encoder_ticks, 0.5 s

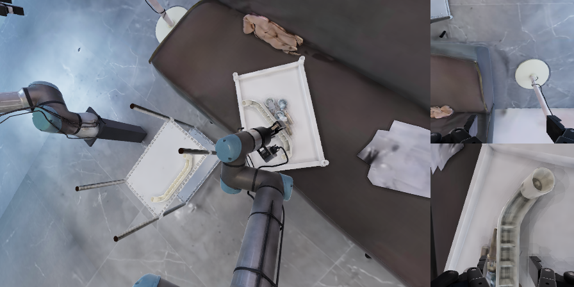R joints 118 -49 103 -168 -114 -51, 598 -219 83, 51 -18 -84, -82 20 -54, 56. L joints 73 -126 111 -102 -82 -16, 372 637 522, 47 0 -88, -2 100 -1, 88. Camera 515 -282 875, -15 28 -95, 62 -72 -31
3395,1493,3225,140,754,1462,56,2878,611,3313,887,1113,1862,88

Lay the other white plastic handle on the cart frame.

3392,1503,3219,134,755,1459,56,2878,611,3313,887,1113,1862,88
